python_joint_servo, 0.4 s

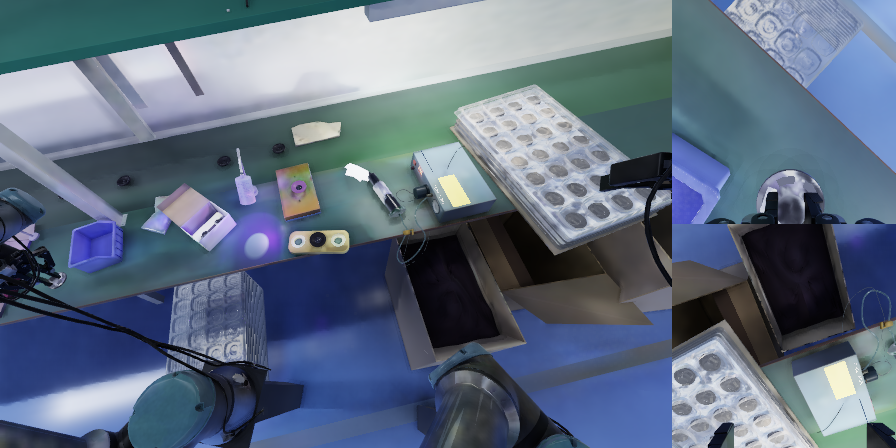R joints 44 -126 111 -95 -69 -41, 376 -370 404, 47 3 -88, 2 100 5, 88. L joints 147 -65 99 -124 -90 -5, 217 887 64, 0 0 -100, -89 46 0, 20. Camera 77 -6 749, 49 14 -86, 14 -99 -8
right.servo_j([0.764, -2.191, 1.945, -1.650, -1.207, -0.714])
right.gripper.move(0.088)
left.servo_j([2.571, -1.127, 1.726, -2.171, -1.571, -0.088])
left.gripper.move(0.020)

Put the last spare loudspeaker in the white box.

left.servo_j([2.354, -1.385, 1.829, -2.015, -1.571, -0.304])
left.gripper.move(0.000)
